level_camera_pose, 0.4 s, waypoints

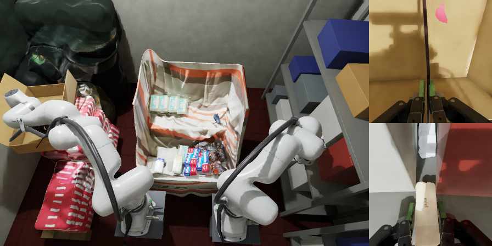R 871 1345 561, 71 71 -3, -4 0 -100, 40. L -874 1187 606, 2 98 -22, 99 1 12, 10. Camera 1240, 0 86 51, 100 0 0
R718836390571571497496500400040 L281797402502598478599501512010

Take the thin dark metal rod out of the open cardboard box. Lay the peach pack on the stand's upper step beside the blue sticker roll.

R718837390570571497496499400000 L282797401503598480599499511000
